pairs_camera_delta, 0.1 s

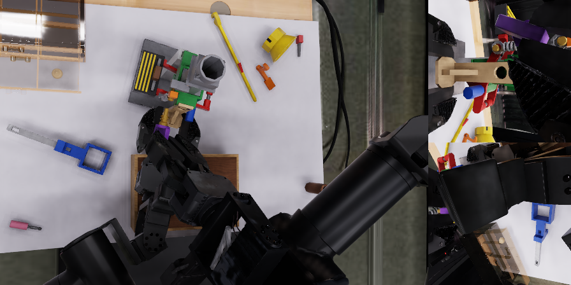R -77 -2 634, -47 -58 67, -72 -18 -67, 9. L -81 -53 771, 13 -93 34, 93 24 28, 40. Camera 876, 30 -4 -95

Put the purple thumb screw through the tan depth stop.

R: position x=+6 y=+1 z=+6 rotation rx=-1.3 ry=+1.5 rz=+0.6 grip=-9 | L: position x=+0 y=+0 z=+0 rotation rx=+0.0 ry=+0.0 rz=+0.0 grip=-40
